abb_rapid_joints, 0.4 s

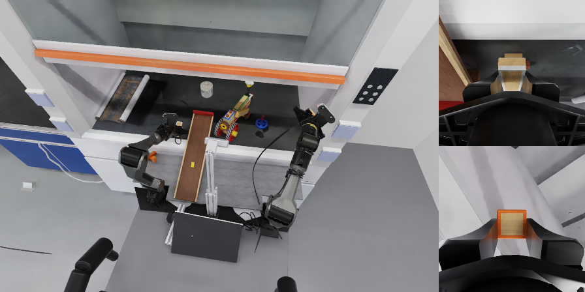R joints -14 55 -83 5 54 30, 261 -349 389, 93 -17 -34, 34 78 53, 31. L joints -6 77 -38 22 14 -28, 342 276 58, 69 1 -73, -3 100 -1, 31. Camera -461 -101 1108, 57 10 -82, 17 -98 1
T_ROB_R: MoveAbsJ [-13.5,54.9,-83.0,4.6,54.3,30.3], vmax, fine, tool0;
T_ROB_R: g_MoveTo 30.8;
T_ROB_L: MoveAbsJ [-6.4,76.5,-37.6,21.7,14.4,-28.3], vmax, fine, tool0;
T_ROB_L: g_MoveTo 31.1;

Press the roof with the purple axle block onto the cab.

T_ROB_R: g_MoveTo 15.3;
T_ROB_L: MoveAbsJ [-6.1,75.9,-36.7,20.4,15.9,-27.0], vmax, fine, tool0;
T_ROB_L: g_MoveTo 16.0;
